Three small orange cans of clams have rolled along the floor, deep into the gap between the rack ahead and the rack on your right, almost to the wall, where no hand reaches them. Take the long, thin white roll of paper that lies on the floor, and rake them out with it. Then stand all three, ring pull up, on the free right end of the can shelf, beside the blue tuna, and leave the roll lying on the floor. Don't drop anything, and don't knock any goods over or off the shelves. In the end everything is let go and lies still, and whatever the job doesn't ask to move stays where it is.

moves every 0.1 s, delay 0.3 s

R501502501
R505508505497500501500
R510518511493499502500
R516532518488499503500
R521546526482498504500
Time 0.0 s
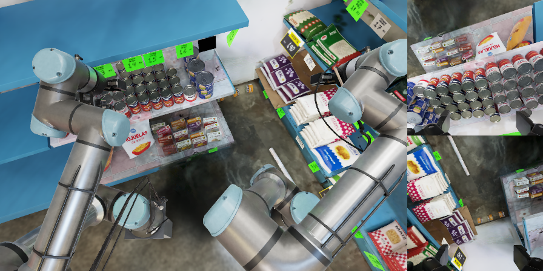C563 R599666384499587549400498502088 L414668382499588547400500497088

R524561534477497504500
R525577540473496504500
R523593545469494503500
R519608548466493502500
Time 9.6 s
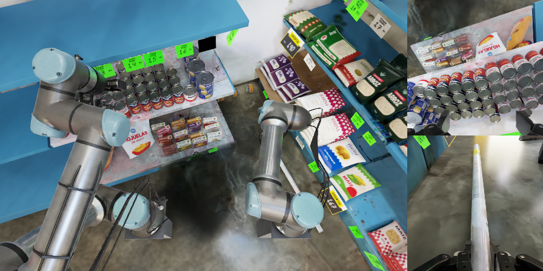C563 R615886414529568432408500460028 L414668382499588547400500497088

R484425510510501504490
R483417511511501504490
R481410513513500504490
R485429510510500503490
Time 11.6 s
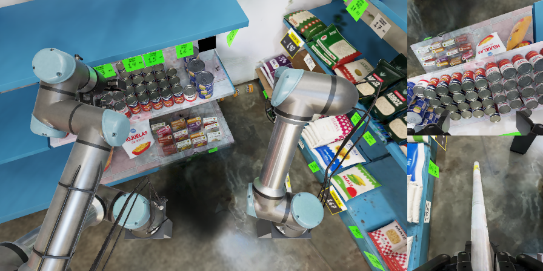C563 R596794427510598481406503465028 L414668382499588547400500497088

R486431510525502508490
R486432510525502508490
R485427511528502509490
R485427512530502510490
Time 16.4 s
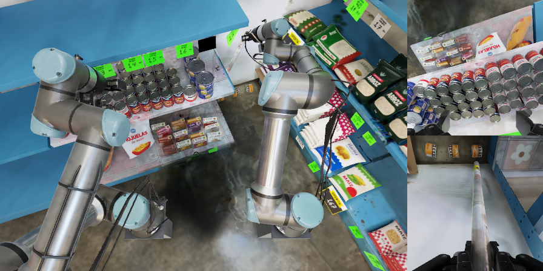C563 R552740524465572560408486463028 L414668382499588547400500497088

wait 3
R499505501
R498510501
R497516502
R497519503
R496521503501500500490
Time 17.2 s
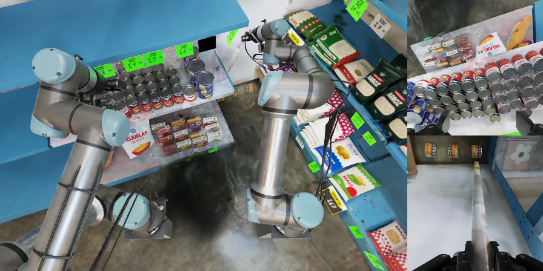C563 R551741524465572559408486463028 L414668382499588547400500497088

R496522504
R496522504
R496522504
R495522504
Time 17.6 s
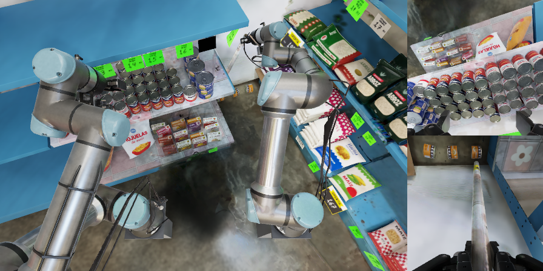C563 R550745524464572559408486462028 L414668382499588547400500497088

R495522505
R495523505
R495522505
R495522505
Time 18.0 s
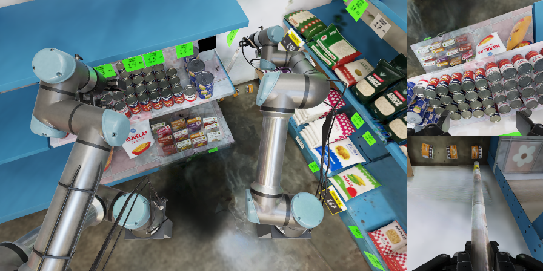C563 R549751525464572560408486462028 L414668382499588547400500497088

R495521504
R497520501
R498518498
R501513494
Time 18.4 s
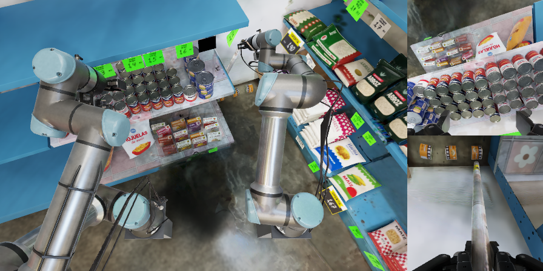C563 R548757526464572560408486462028 L414668382499588547400500497088

R504508490
R505504488499499499490
R506499488
R507495487498499499490
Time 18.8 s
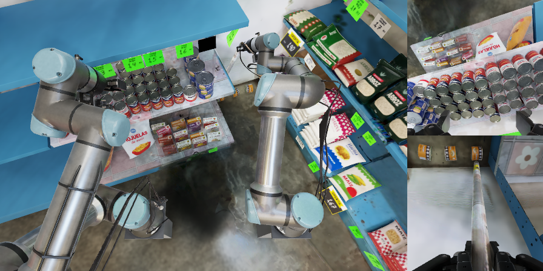C563 R547761526464572560408486462028 L414668382499588547400500497088

R508494486497499499490
R509493484496500498490
R510493482495500498490
R510493481495500498490
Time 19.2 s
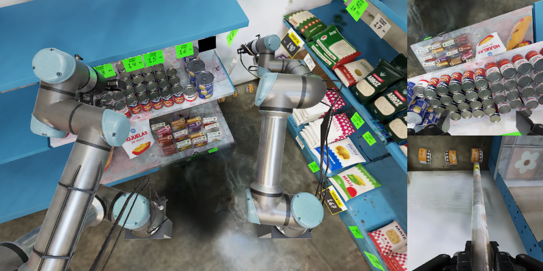C563 R548762523464573559409486462028 L414668382499588547400500497088

R511493480495499498490
R511493479495499498490
R511493479495499497490
R511494479495499497490
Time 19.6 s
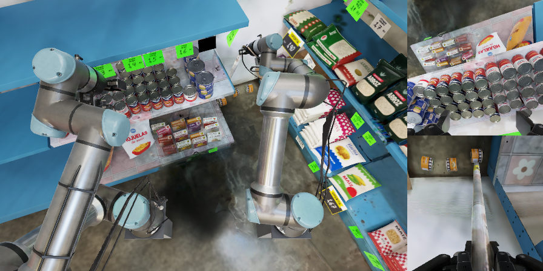C563 R550761519465575556409486462028 L414668382499588547400500497088

R511494478495499497490
R511495478495499497490
R512495478494499497490
R512495478494499498490
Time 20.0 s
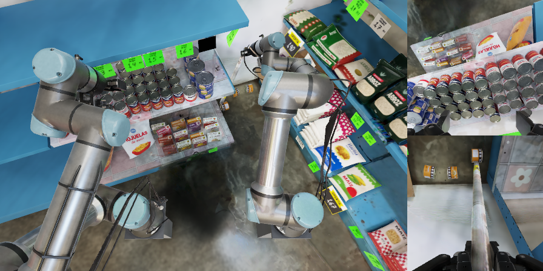C563 R553760514466578552409486462028 L414668382499588547400500497088

R512496478494500498490
R512496477494500498490
R511496478495500497490
R511497478495499497490
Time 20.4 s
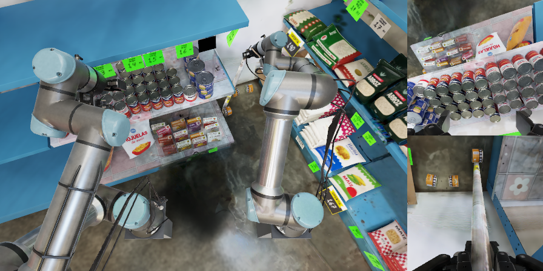C563 R555759508467582548409486462028 L414668382499588547400500497088

R511497478495499497490
R511498477494499497490
R511498478494499498490
R511499478494499498490
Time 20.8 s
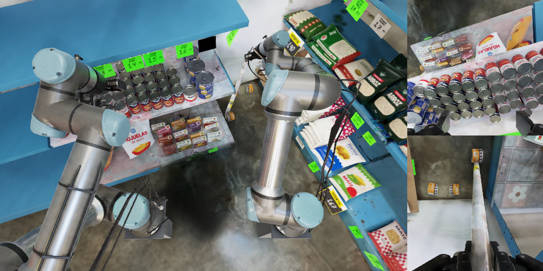C563 R558759503469584544409486462028 L414668382499588547400500497088

R510499478495499498490
R510499478495499497490
R510500478495499497490
R511500478495499497490
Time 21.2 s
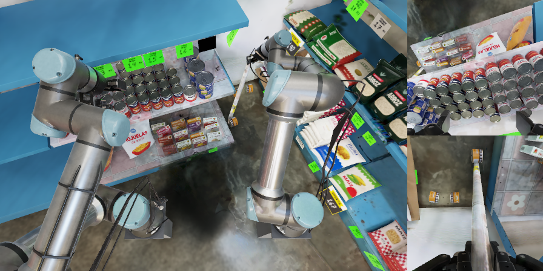C563 R560759498470587539409486462028 L414668382499588547400500497088

R511501478494500497490
R511501477494500497490
R510501477494500498490
R510502477495499498490
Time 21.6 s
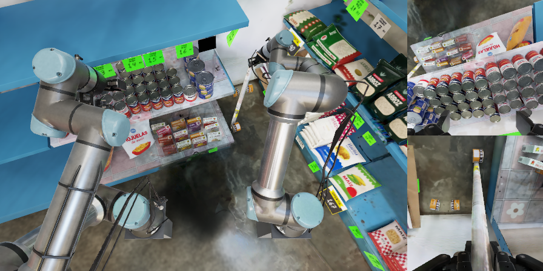C563 R562759492471589535409486462028 L414668382499588547400500497088

R510502478495499498490
R510502478495499498490
R510503478495499497490
R510503478495499497490
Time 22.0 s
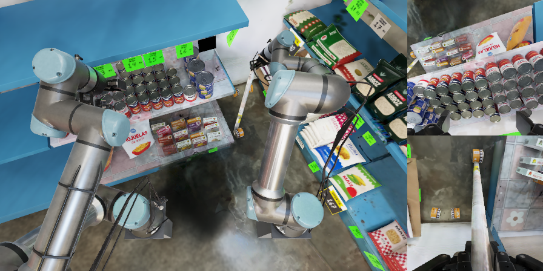C563 R564760487473591530409486462028 L414668382499588547400500497088

R510504478495499497490
R510504478495499497490
R510504478494499498490
R510504478494499498490
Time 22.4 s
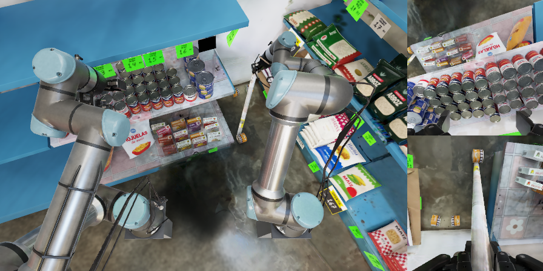C563 R566761482475593526409486462028 L414668382499588547400500497088

R510505478495500498490
R509505479495500498490
R508505480496500498490
R507504483496500498490
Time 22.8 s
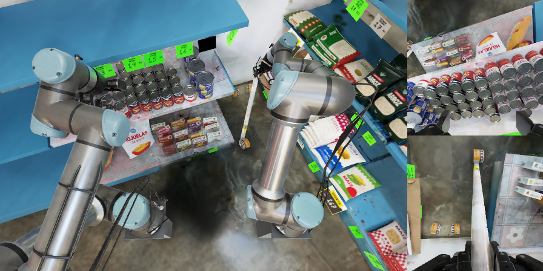C563 R568762477476595521409486462028 L414668382499588547400500497088

R507503485497499498490
R506502488497499498490
R505502490
R502495503501500499490
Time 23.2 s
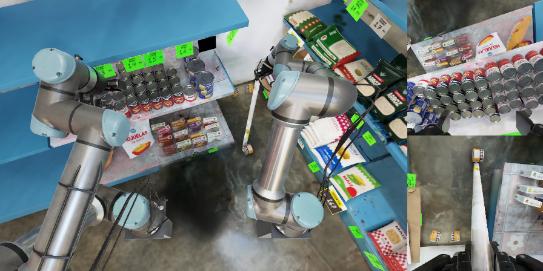C563 R570764472478596518409486462028 L414668382499588547400500497088

R499488515505501500490
R495477533511501501490
R491467548515502501490
R488461560519502502490
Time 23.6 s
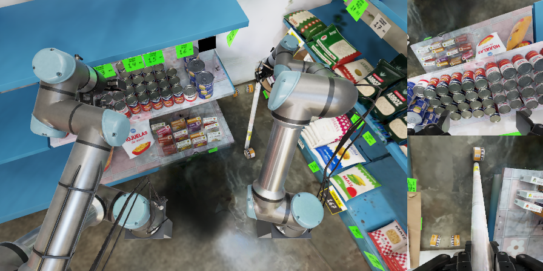C563 R571764470478596516409486462028 L414668382499588547400500497088

R487457567521502502490
R486454571522502502490
R485452573523502502490
R485451574523502502490
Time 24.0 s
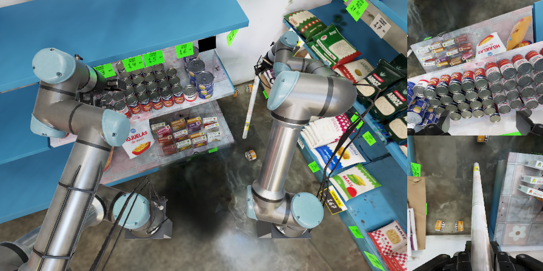C563 R569758480478594527408489462028 L414668382499588547400500497088

R485451574524502502490
R485453571523502502490
R486454569522502502490
R487460559519501501490
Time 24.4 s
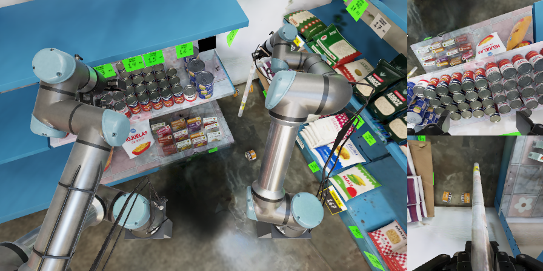C563 R566747497477587544408495462028 L414668382499588547400500497088

R489466551516501501490
R492476535511501501490
R495484522507501500490
R498491512504500500490
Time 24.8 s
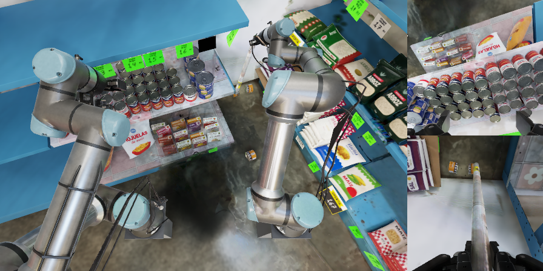C563 R563736513476577559407500463028 L414668382499588547400500497088

R499495506
R500497503
R500498502
hold
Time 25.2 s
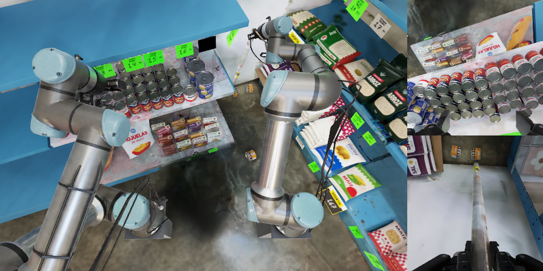C563 R561732520476573564407502463028 L414668382499588547400500497088

hold
hold
hold
hold
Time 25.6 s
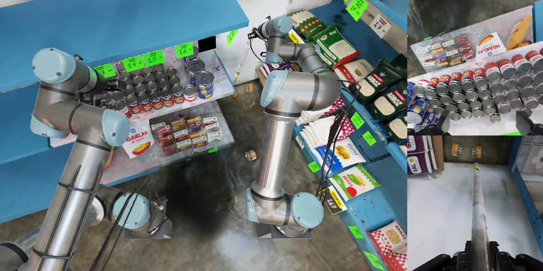C563 R561731521476572565407503463028 L414668382499588547400500497088

hold
R500506501
R499511503
R499516505
R498520506
R498522507
R498522507
R498523508
R498523508
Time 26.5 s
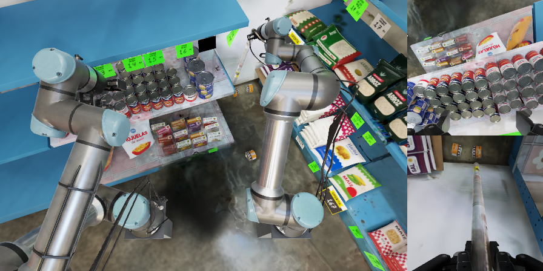C563 R561734521476572565407503463028 L414668382499588547400500497088

R498523508
R498523507499501500490
R498523507
R498523507
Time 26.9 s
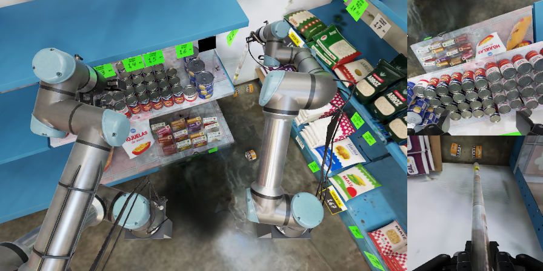C563 R560740523476572565407503463028 L414668382499588547400500497088

R498523508
R498523508
R498523508
R498523508
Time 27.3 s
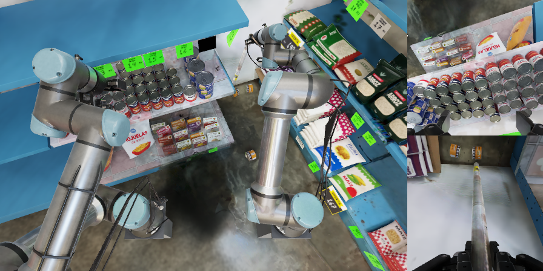C563 R559746525476573565407503463028 L414668382499588547400500497088

R498523508
R498523507
R498523507
R498523507500501499490
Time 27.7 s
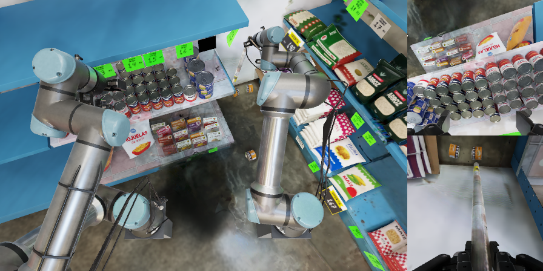C563 R559751527477573564407502463028 L414668382499588547400500497088

R499520504
R501518500499501499490
R502512495
R504508490
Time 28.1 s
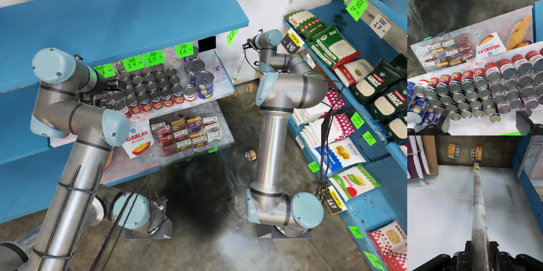C563 R558756529477573564407503464028 L414668382499588547400500497088

R505504487498500499490
R506500486
R507496485497500498490
R507495484496500498490
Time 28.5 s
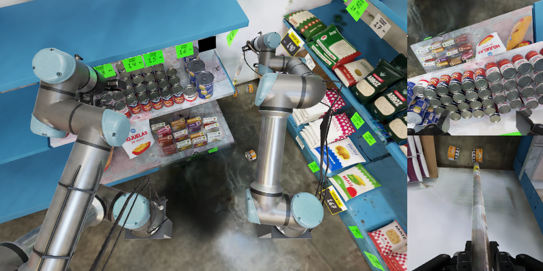C563 R558760528478573564407503464028 L414668382499588547400500497088

R508494481496500498490
R509494480495500498490
R509494478495501498490
R509494478495501498490
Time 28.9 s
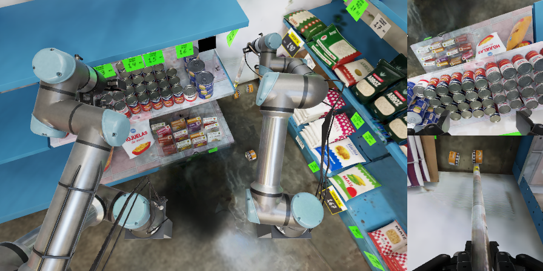C563 R559760524478575562407503464028 L414668382499588547400500497088

R509494477495501498490
R509495477495501498490
R510495477494500498490
R510495476494500498490
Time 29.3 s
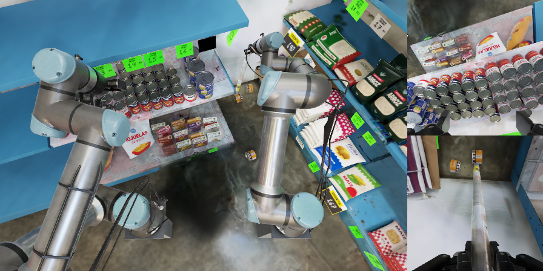C563 R561759519480578559407503464028 L414668382499588547400500497088

R510496476494500498490
R510496476494500498490
R510496476495501498490
R510497476495501497490
